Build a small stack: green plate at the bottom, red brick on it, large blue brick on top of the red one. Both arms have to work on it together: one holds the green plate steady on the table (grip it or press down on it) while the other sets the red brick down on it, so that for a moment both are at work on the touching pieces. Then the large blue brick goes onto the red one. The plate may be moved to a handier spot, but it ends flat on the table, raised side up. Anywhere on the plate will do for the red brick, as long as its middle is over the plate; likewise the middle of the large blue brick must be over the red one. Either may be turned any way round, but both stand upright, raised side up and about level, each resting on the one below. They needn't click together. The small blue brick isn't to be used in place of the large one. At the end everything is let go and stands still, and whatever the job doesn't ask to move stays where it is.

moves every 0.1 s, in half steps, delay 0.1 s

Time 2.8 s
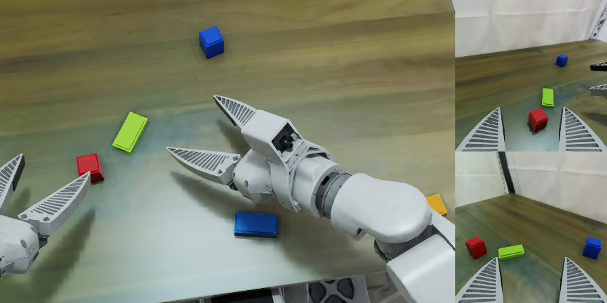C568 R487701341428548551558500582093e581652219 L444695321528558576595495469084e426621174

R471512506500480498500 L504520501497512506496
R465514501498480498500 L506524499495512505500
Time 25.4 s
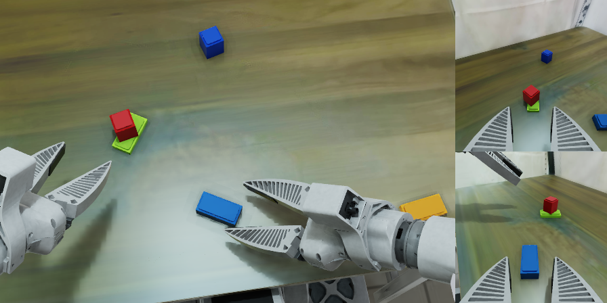C568 R506708312422554532538500593064e602639207 L455691325530564571592500461060e419625182

hold
hold
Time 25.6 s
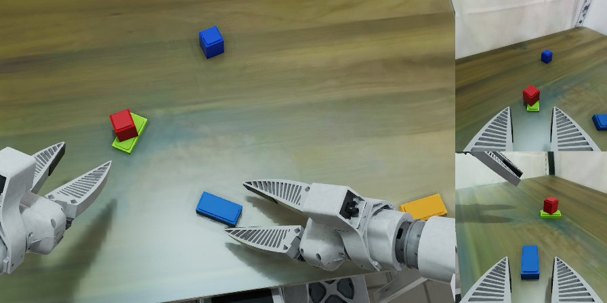C568 R506708312422554532538500593064e602639208 L455691325530564571592500461060e419625182

R483512506500498500495
R468522510500498500495
R467522517502500498495
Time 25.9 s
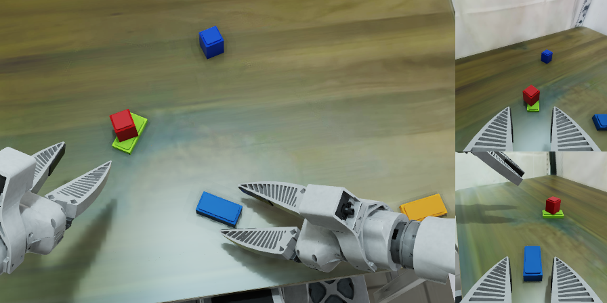C568 R502710311421554530536501593060e601641209 L455691325530564571592500461060e419625182

R481516517
R486514514500502498495
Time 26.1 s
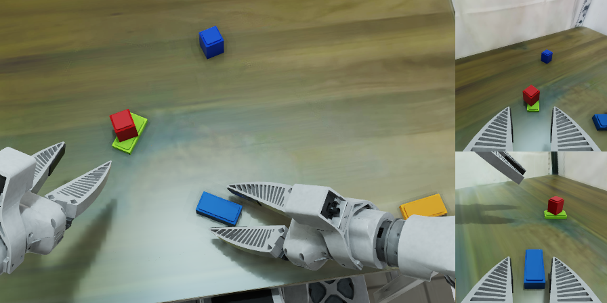C568 R500711312421554530537501593058e600642210 L455691325530564571592500461060e419625182

R486514512500502498495
R488514512500502498495
